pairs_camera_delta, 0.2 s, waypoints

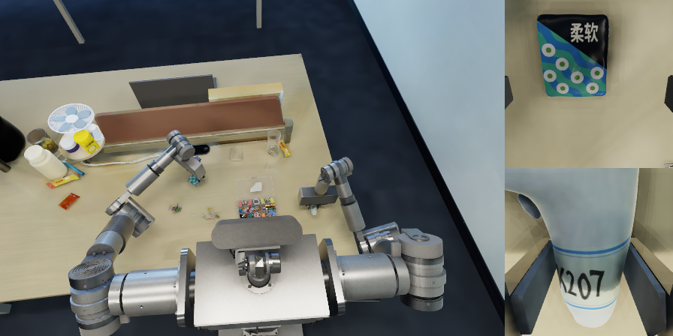R 269 171 1306, 1 51 86, 100 -6 2, 34. L -261 27 1330, 7 45 89, 76 55 -34, 80. Camera 1237, -2 -51 -86

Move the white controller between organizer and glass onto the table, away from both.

R: position x=+0 y=+0 z=+0 rotation rx=-0.4 ry=+0.0 rz=-0.1 grip=+28 | L: position x=+30 y=+8 z=-6 rotation rx=+0.2 ry=+0.1 rz=-0.4 grip=-32
